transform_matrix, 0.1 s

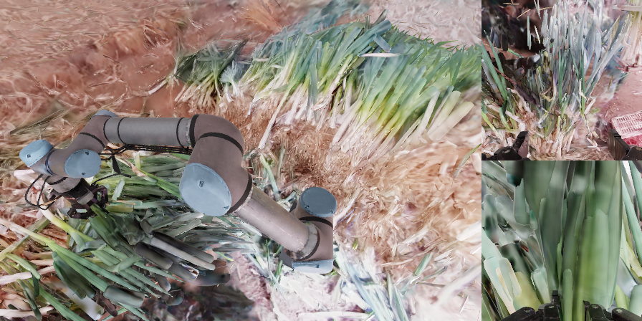R 642 -80 541, -21 2 -98, 12 99 -1, 24. L 376 503 854, 52 -2 -85, 3 100 0, 88. Camera 24 8 1361, 30 -52 -80, -87 -50 0
right matrix: -0.970 0.121 -0.210 0.642 0.119 0.993 0.020 -0.080 0.211 -0.005 -0.977 0.541; gripper: 0.024
left matrix: -0.854 0.026 0.519 0.376 0.021 1.000 -0.016 0.503 -0.519 -0.003 -0.855 0.854; gripper: 0.088

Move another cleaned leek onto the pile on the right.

right matrix: -0.972 0.101 -0.210 0.646 0.100 0.995 0.017 -0.097 0.211 -0.005 -0.977 0.571; gripper: 0.000
